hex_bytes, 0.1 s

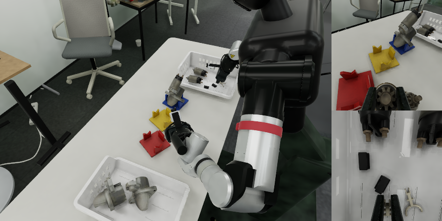R 345 866 1074, -24 97 9, 34 0 94, 8. L 41 753 593, -21 50 84, 95 -10 29, 28. Camera 913, 0 73 68, 100 0 0

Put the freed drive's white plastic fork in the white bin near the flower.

800800800800800800FFF7F08077FD7FD7FA7FBFFF
